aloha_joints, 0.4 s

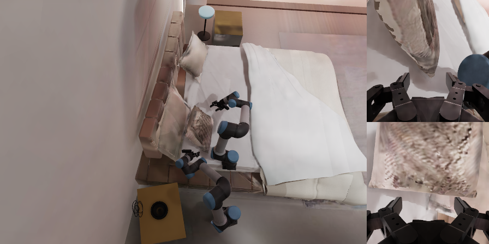R joints -281 -80 101 -85 -50 -205, 198 -748 623, 70 20 -69, 70 -1 71, 85. L joints -230 -66 103 -142 -141 29, 354 -266 579, -50 -62 -61, -83 15 53, 59. Camera 441 521 2716, 2 -46 -89, -100 -8 1
[-4.018, -1.144, 1.791, -2.470, -2.455, 0.515, 0.70, -4.912, -1.394, 1.759, -1.482, -0.867, -3.582, 1.00]

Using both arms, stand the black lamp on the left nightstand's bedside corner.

[-3.990, -1.171, 1.816, -2.461, -2.461, 0.540, 0.70, -4.896, -1.447, 1.774, -1.434, -0.885, -3.548, 1.00]
